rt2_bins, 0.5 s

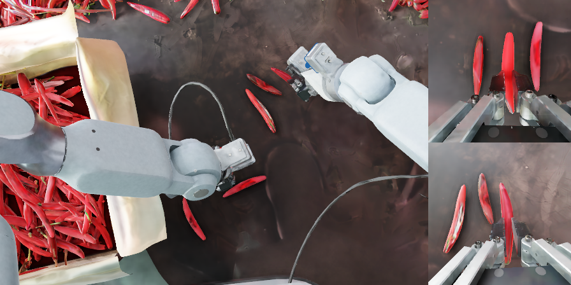R 474 -232 58, 31 29 -91, 69 -73 0, 11. L 286 -66 58, 9 -24 -97, -95 -32 0, 9. Camera 167 -20 1242, 15 -2 -99, -11 -99 0

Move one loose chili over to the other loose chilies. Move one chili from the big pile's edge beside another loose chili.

0 136 133 128 129 127 158 241 122 127 128 128 128 128 240
